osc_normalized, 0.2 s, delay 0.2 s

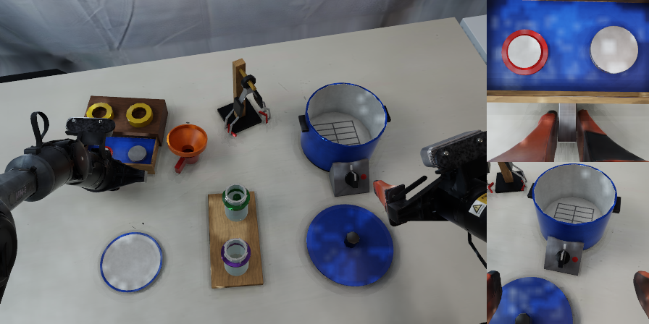R 236 -266 196, 76 11 -65, 14 -99 -1, 99. L 436 197 21, 39 -12 -92, -28 -96 0, 12. Camera -9 39 743, 50 -11 -86, -21 -98 0

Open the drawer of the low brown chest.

[0.000, 0.000, 0.000, 0.000, 0.000, 0.000, -1.00, -0.012, 0.001, 0.000, 0.000, 0.000, 0.000, 0.95]
